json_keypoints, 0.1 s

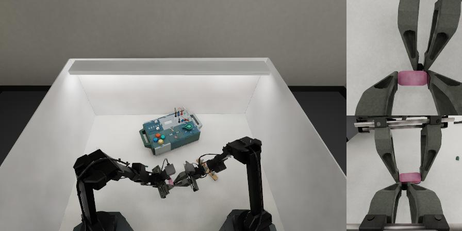R 222 -8 57, -22 84 -49, 97 25 -1, 6. L 224 22 61, 20 -55 -81, -93 -36 1, 36. Camera -127 18 975, 67 -1 -74, -1 -100 1
{"right": {"points": [248.8, -109.3, 116.8, 209.7, -11.7, 57.6, 234.5, -5.3, 57.3]}, "left": {"points": [199.8, 87.7, 158.5, 198.2, 12.2, 61.2, 250.2, 32.2, 60.7]}}

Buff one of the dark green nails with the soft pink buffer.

{"right": {"points": [247.7, -109.6, 116.3, 211.1, -11.4, 56.9, 230.5, -6.4, 56.6]}, "left": {"points": [195.5, 88.1, 157.2, 206.2, 18.9, 59.2, 225.6, 25.1, 59.1]}}
